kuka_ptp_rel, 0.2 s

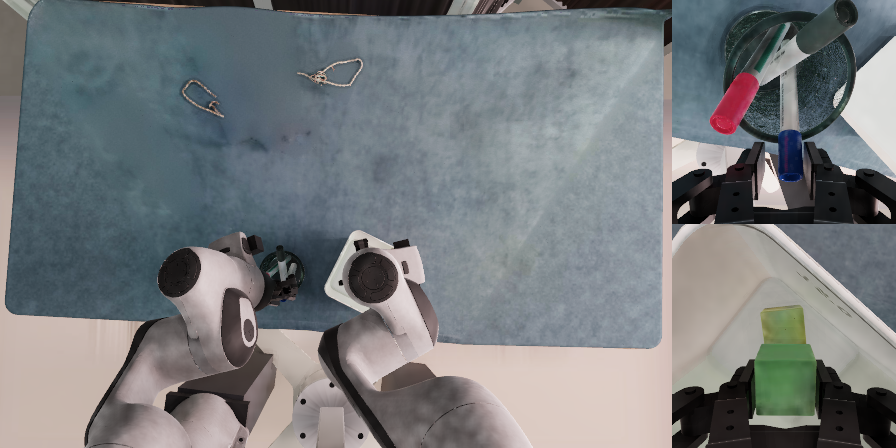R joints 11 3 19 -154 -6 155 60, 356 -43 91, 1 -4 -100, -94 -35 1, 33. L joints -7 -15 -10 -167 -43 143 -49, 293 118 120, -11 -35 -93, 44 -86 27, 27. Camera 365 20 1170, 8 1 -100, 12 -99 0

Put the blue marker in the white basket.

R: PTP_REL {A1 0.06, A2 1.91, A3 -0.61, A4 0.12, A5 -2.00, A6 1.68, A7 1.37}
R: GRIP(4.7)
L: PTP_REL {A1 0.02, A2 -0.06, A3 -0.16, A4 -0.03, A5 -0.05, A6 0.10, A7 -0.09}
L: GRIP(0.3)
